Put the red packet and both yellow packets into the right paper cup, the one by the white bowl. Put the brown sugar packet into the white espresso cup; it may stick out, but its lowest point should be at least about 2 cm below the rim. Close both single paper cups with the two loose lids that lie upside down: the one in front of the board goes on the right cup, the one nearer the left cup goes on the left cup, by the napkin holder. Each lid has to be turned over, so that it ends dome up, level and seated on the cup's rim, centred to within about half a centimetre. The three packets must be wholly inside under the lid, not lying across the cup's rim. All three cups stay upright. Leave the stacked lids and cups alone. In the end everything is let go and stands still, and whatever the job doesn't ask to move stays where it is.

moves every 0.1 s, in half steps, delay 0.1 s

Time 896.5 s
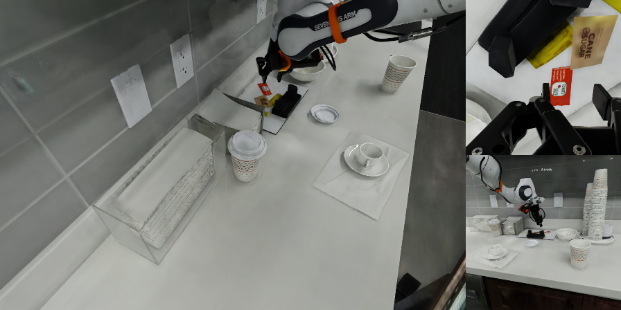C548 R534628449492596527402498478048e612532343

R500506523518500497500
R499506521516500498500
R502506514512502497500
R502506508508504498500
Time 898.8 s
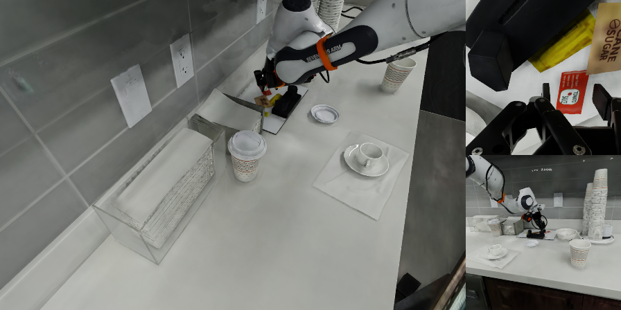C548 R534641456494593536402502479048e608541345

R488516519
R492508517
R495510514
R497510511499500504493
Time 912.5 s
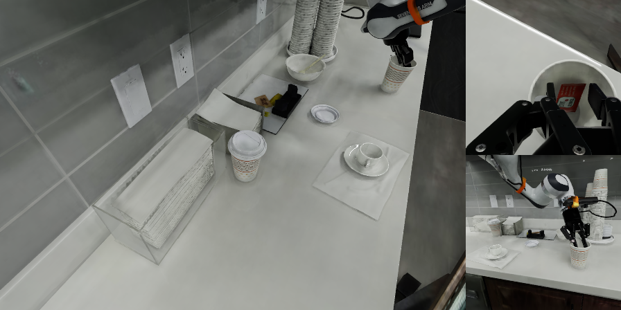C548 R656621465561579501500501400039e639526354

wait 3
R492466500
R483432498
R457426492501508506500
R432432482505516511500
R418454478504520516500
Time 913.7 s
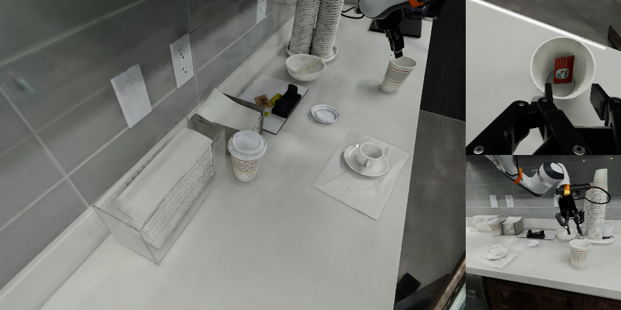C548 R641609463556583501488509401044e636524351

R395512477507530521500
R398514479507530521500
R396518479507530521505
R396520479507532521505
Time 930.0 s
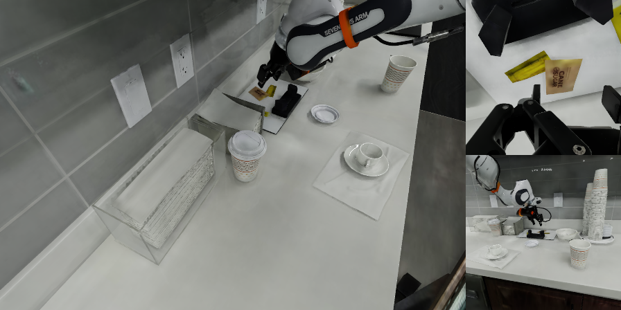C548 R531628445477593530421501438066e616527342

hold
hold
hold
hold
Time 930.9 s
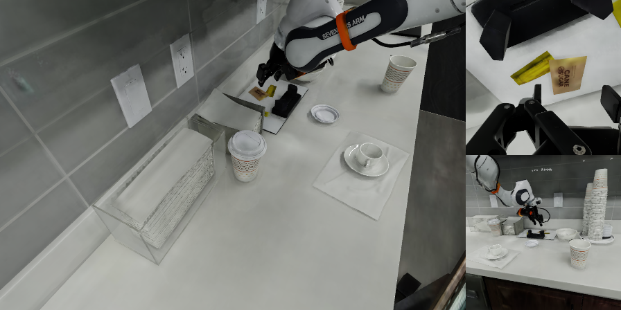C548 R531628447481593532414500448062e615528341

R505500513500546500500
R506500515500546498493
R508500516500546498500
R509500518500546498492
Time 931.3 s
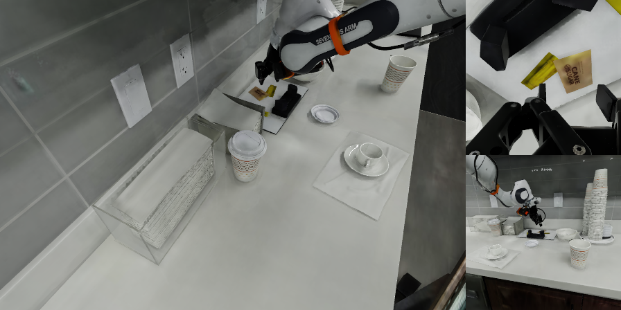C548 R532628448488593536405500469053e611530339

R507502519500548500500
R507502519502548500494
R507504519502548500500
R507504519502546500500
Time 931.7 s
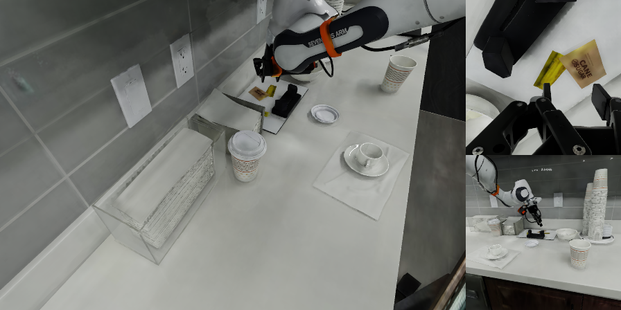C548 R533627450497593537400500492045e607533338

R507502519500546500500
R509502518500546500500
R507502519500548500500
R505502519500548500500
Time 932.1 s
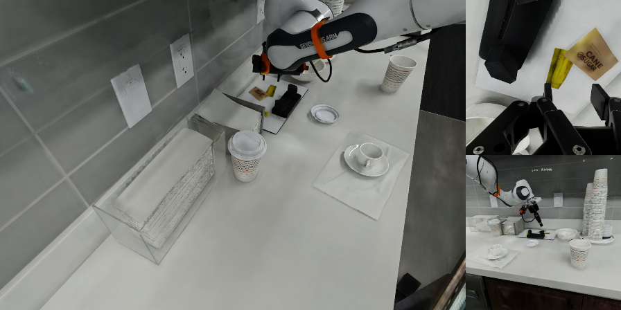C548 R535627452506593537401500516044e604537338

R503504518500548500500
R500506515500534500500
R496508509499520502500
R493508504499510502500
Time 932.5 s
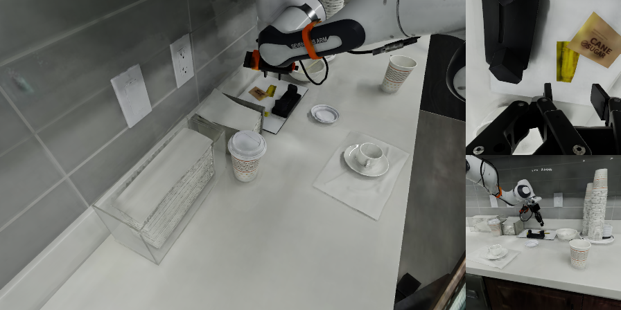C548 R536627455514592536406501535044e601543339

R496506501497506503500
R498504499497504503500
R500504498497502503500
R500504498
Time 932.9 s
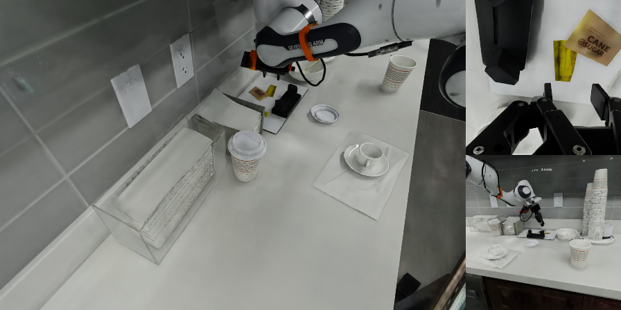C548 R536627455515592536407500538044e601545340

R499504496
R499502496
hold
hold
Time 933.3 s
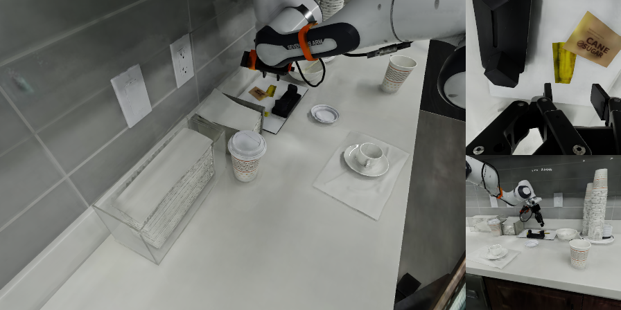C548 R536628455514592535408500539044e601545340

hold
hold
hold
R507526511
R509548520
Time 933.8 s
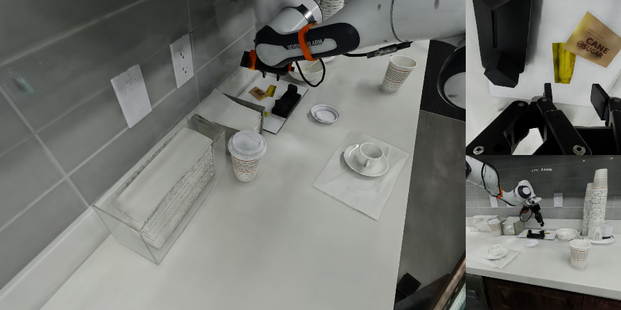C548 R536628455515592535408500539044e600546340

R510550522
R507552529
R502546532
R500540533
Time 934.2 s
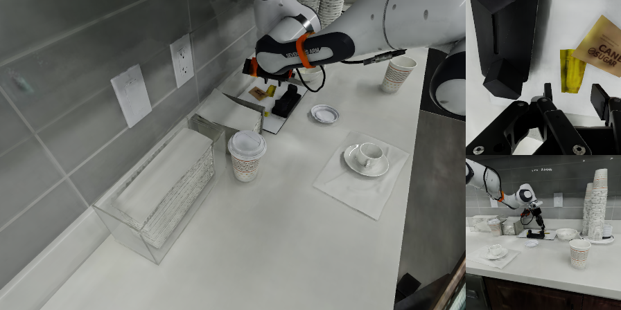C548 R538635456517593534408502539044e600549342

R498536532
R494526526
R491522521501498506500
R490520517501498506500
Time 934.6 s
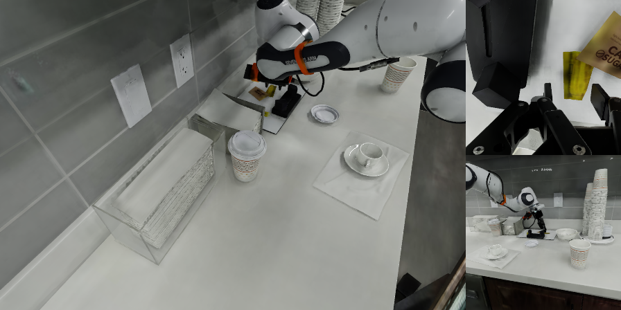C548 R539640459517592534408503539044e600553343

R489520513501498506500
R491520513501498506500
R491520513501498506500
R491516513501498506500
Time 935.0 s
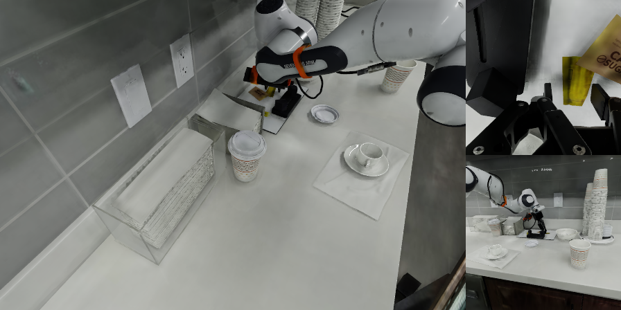C548 R539643459517592534408503539044e600555344

R491512513501498506500
R491510513501498506494
R492510510500500506494
R494510510500500506460
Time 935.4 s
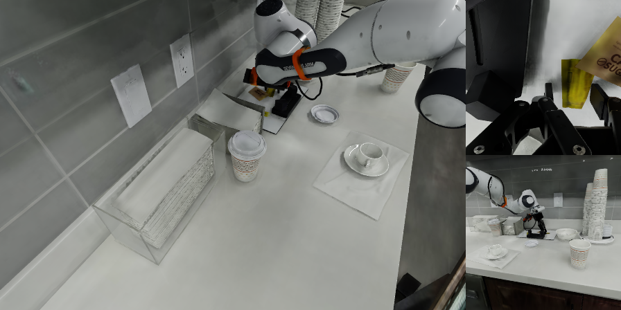C548 R539643459517592534408503538041e600556344

R496510509500500506461
R496510507500500506465
R498512507499500504472
R498512507499500504473
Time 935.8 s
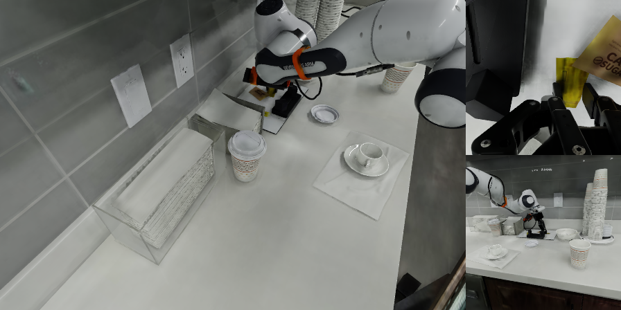C548 R538643460516592535408502539026e600557345

R497512505499498504473
R497512503
R498512499
R497512497
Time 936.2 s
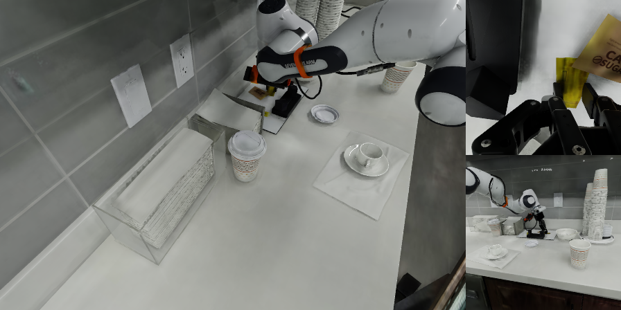C548 R538643461514593534408500538026e601557346

R499512496
R499510496
R499510496
R499510496
R499510496
R499510496
R499510496
R499510496
R499510496
R499510496
R499510496
R499510496
R499510496
R499510496
R500502502
R502496508
R505482511
R508470515
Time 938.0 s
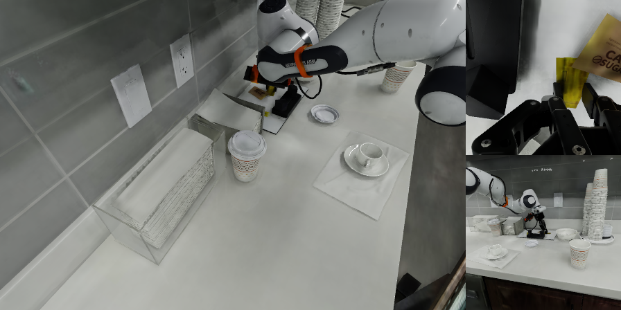C548 R538643462513593534408499538026e601557346

R508454515
R505436513
R501442506
R500454500
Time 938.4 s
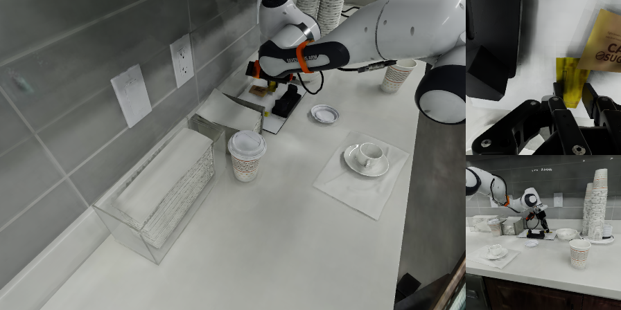C548 R539640465513593535407499538026e602558347

R500468494
R500476492
R502478491
R502478491
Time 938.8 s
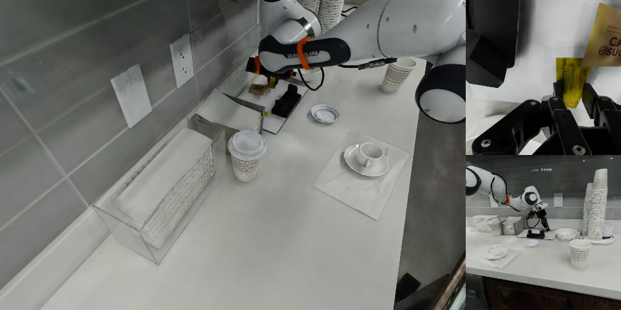C548 R539638465513593535407499538026e603558348

R502480493
R502484493
R503488495
R503494495
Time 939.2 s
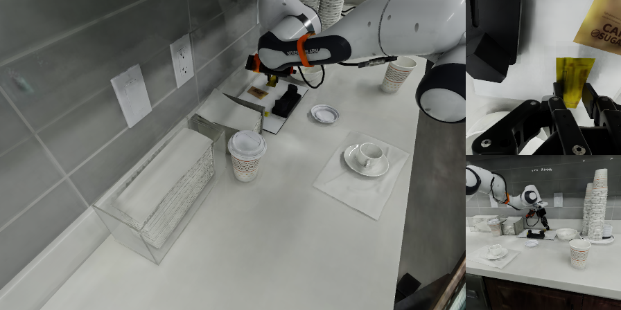C548 R539636465513593534407499538026e603557348

R501498496
R501502496
R501502496
R501502498
R503502497
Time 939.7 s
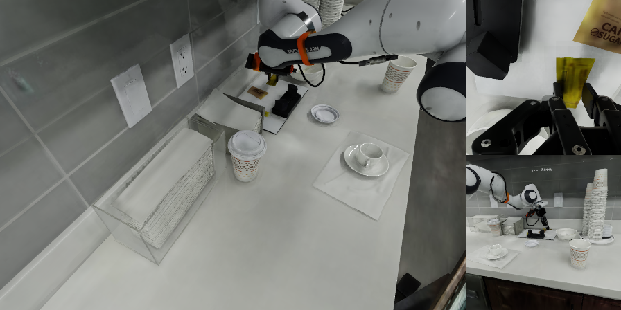C548 R539635465514593534407500538026e603557348

R504502499
hold
hold
hold
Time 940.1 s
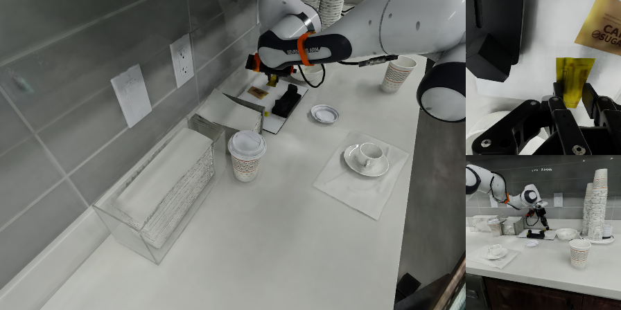C548 R539635464514593534407500538026e603557347

hold
hold
hold
hold
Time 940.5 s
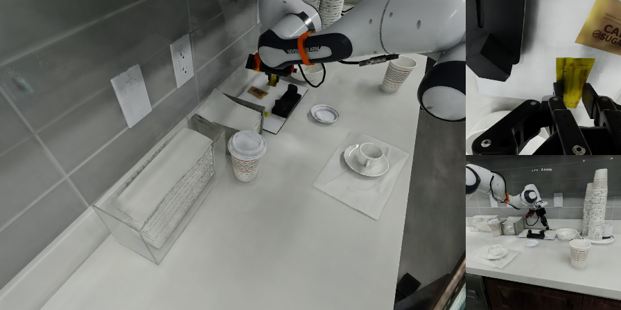C548 R540635464514593534407500538026e603556347

hold
R519482501495490495490
R538462503487478491490
R560450501481468488490
R574442500474464488490
R581448496470462489490
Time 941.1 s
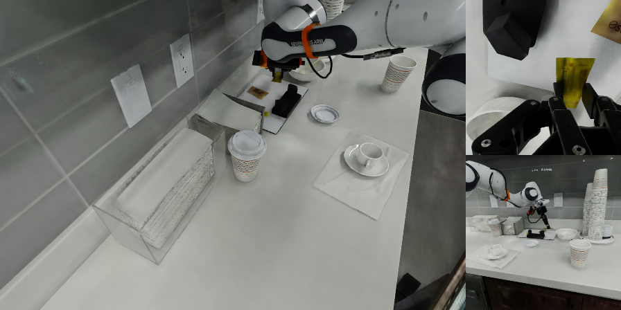C548 R545630465516594532404507528026e605553348

R580454490468462489490
R578464489468460489490
R578468489468460489490
R578472490470460489490
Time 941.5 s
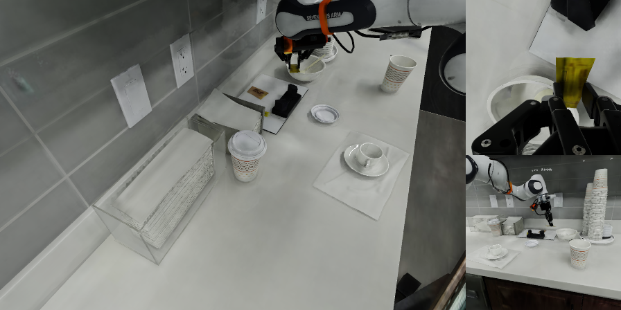C548 R558623466518596522402517508026e610546350

R580474492471460491490
R581474496471460491490
R583476495472460488490
R586476497472460488490
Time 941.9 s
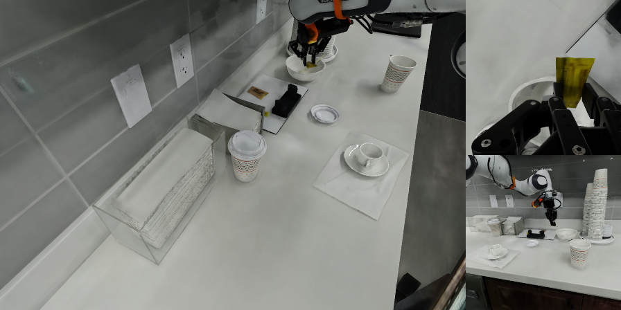C548 R571619465521597512404523485026e615543352

R587476501474460488490
R588476504474460488490
R591474508476460486490
R591474510476460486490
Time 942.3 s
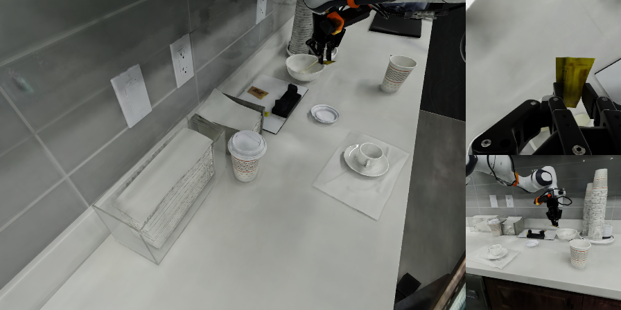C548 R584616464525597503410524463026e619541354

R590476512478460485490
R590476514478460485490
R590478514478462485476
R593478516478462485486
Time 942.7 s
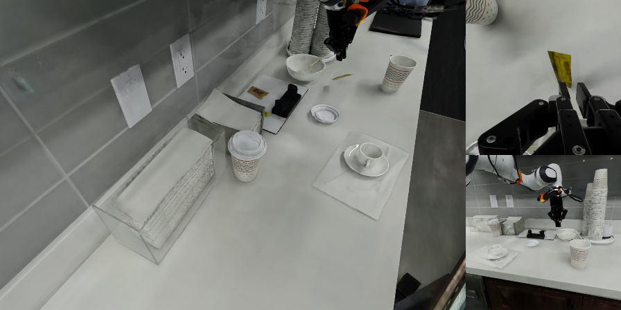C548 R597614463532595496422524442009e622541356

R593478518478462485500
R500500500500500500500
R500500500500500500500
R487502499
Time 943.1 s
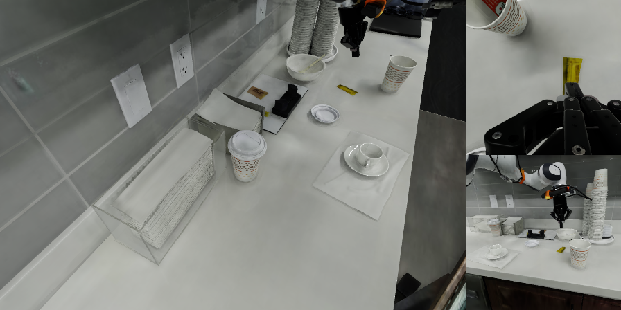C548 R607612463537593492431521431000e625541357

hold
R505496505
R506494507
R506494507
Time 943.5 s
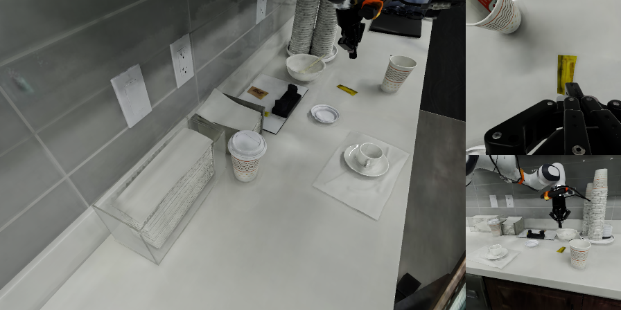C548 R605613462536593492431521430000e624541357

R503496505
R503500503
hold
hold
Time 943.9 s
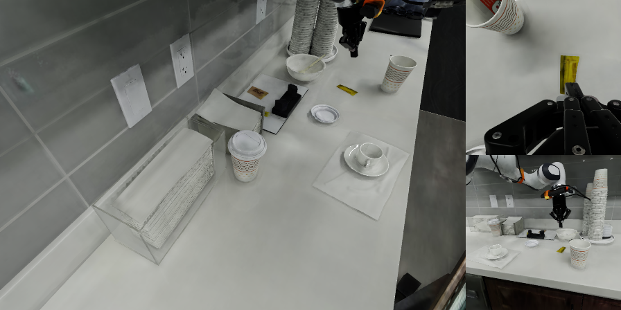C548 R606612463537593493431522431000e625541357

hold
hold
hold
hold
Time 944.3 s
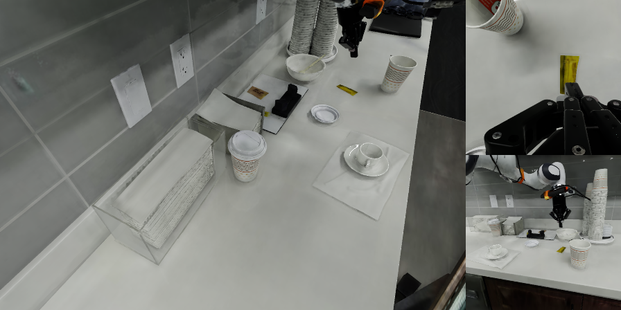C548 R606612463537593493431522431000e625541357

R506512499507498513514
R515522492514496523512
R524530480517496535522
R529530462517496541512
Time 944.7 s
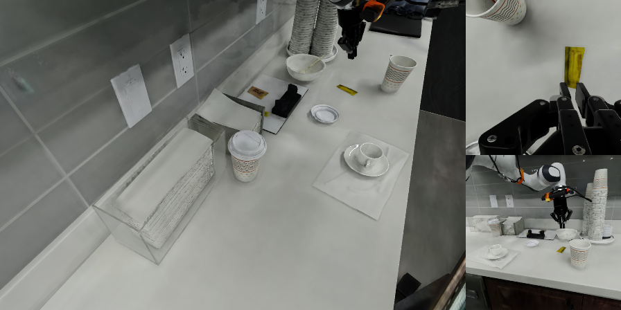C548 R606615466532595499431523431012e627536355

R530528447514496546524
R530528441514492546515
R531528443516490547524
R532528447516490547517
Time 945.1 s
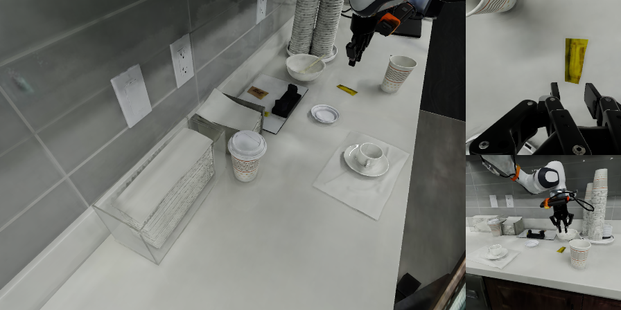C548 R610620465513599510428516432035e635521348

R531526453517492543512
R531520459516492537500
R527514468514494531500
R521506478510494522500
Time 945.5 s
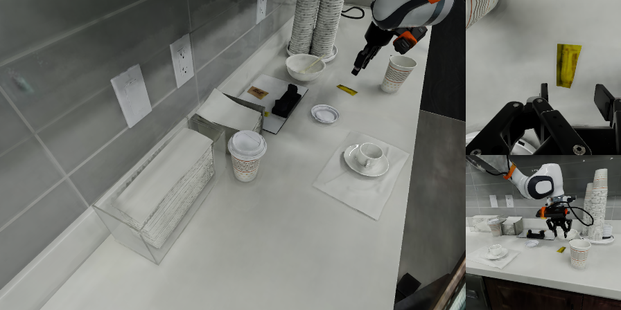C548 R613625460492598519428507431052e642513342

R519502485509494518500
R516502492509494518500
R517504494509496518500
R521506495509496518500
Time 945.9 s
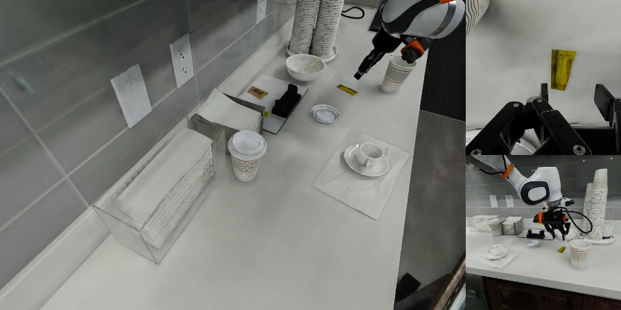C548 R614627457483596523429504430052e646510340

R522506497511496518500
R518502499507496513500
R517498502506498509500
R514494505503498505500
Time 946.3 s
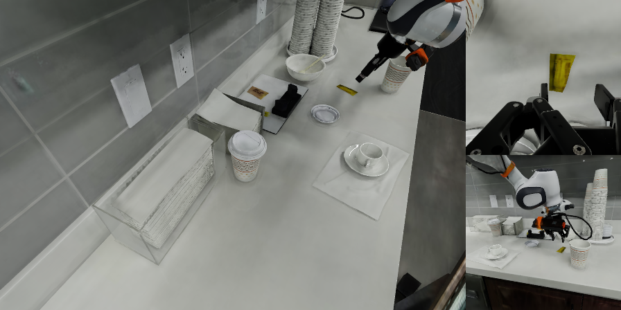C548 R616629456476594526429501429052e648510339

R510492506
R510492508
R512492507
R512494507
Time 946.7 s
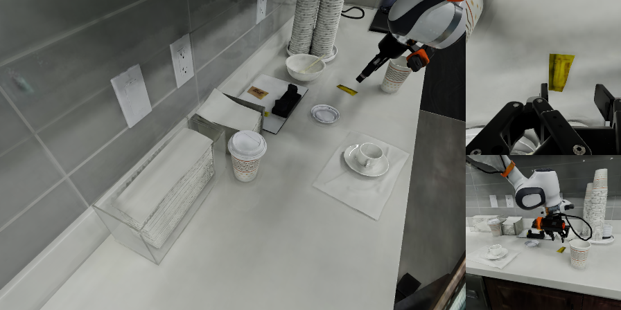C548 R616628455475593526429501429052e649509339

R510496506
R503500503
hold
hold
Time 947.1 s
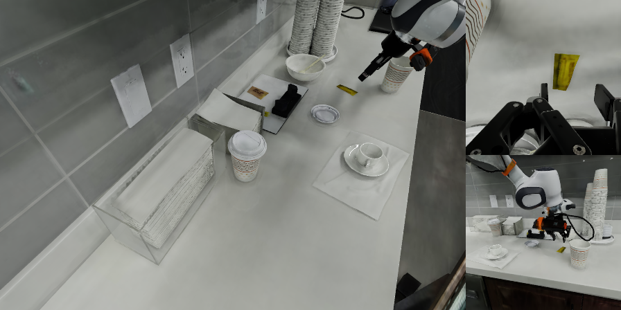C548 R617627456474593527430501429052e649509339

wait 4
R490528509498504500500
R485552514498506500500
R484554517498508500500
R483560523500510500500
R483556529500512500500
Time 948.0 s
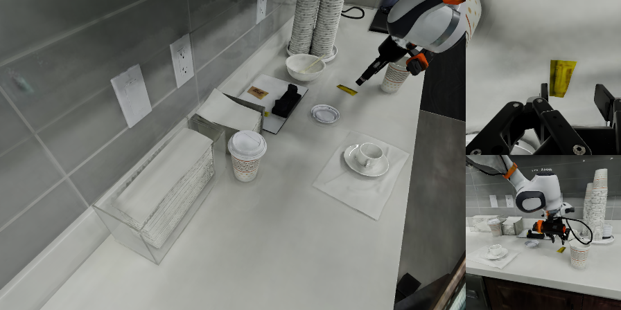C548 R616632455474593526429500429052e649511341

R483552531500512502500
R485546531500512502500
R487536530500510502500
R490530527502510501500
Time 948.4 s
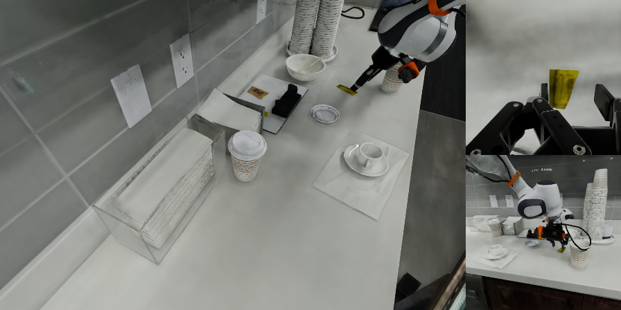C548 R614639457474593526428499431052e647514345

R492524525502508501500
R493524520502508501500
R494524518502506500500
R494524518502506500500
